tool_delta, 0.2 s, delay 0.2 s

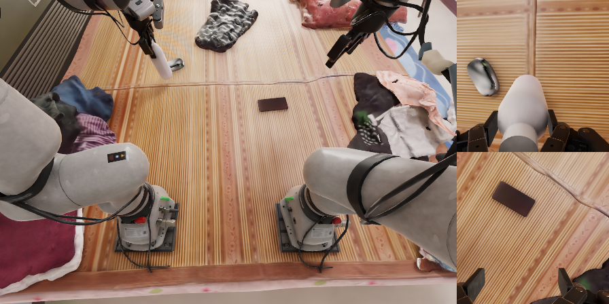R 345 383 494, -2 99 11, 80 -5 60, 89. L -312 492 692, 1 99 13, 7 13 -99, 63. Camera 712, 0 91 41, 100 0 0

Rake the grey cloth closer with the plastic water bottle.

R500500500 L498609494485499502461
